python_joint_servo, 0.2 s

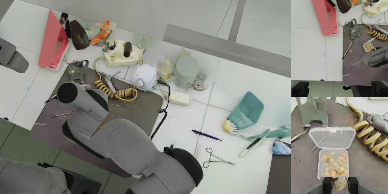R joints 61 59 3 -72 -18 142 97, 366 354 58, 23 12 -97, 41 -91 -1, 21. L joints 13 -34 21 -150 12 119 68, 308 553 337, 4 0 -100, 3 -100 0, 78. Camera 112 -33 1105, 33 14 -93, 39 -92 0
right.servo_j([1.069, 1.024, 0.050, -1.262, -0.318, 2.477, 1.691])
right.gripper.move(0.021)
left.servo_j([0.220, -0.598, 0.359, -2.616, 0.210, 2.075, 1.179])
left.gripper.move(0.078)

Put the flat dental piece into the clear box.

right.servo_j([1.086, 1.116, 0.038, -1.094, -0.314, 2.408, 1.695])
right.gripper.move(0.019)
